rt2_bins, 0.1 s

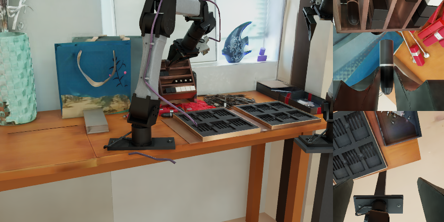R 273 -354 304, 48 0 -87, -2 -100 -1, 87. L 353 202 200, 48 40 -78, -62 -48 -63, 17. Camera -1015 268 444, 95 -3 -31, -4 -100 0

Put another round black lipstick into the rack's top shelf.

0 128 128 128 128 128 128 0 135 128 128 131 126 132 250
